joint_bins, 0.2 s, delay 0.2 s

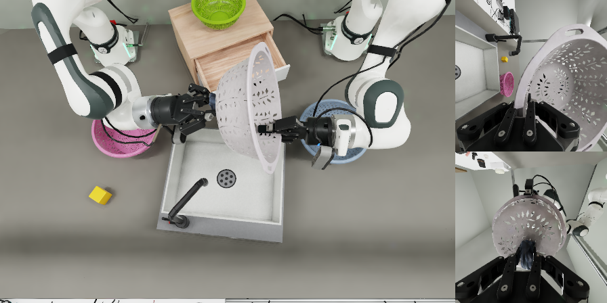R joints 26 15 1 -119 131 99 35, 525 -17 464, 14 92 36, -99 15 -1, 33. L joints -19 19 2 -113 -96 102 42, 542 97 358, -8 -99 -8, 0 -8 100, 16. Camera 843 23 1026, -34 -3 -94, 1 100 -4

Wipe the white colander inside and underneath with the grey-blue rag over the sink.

130 135 130 126 132 125 118 1 128 128 128 128 128 128 128 0
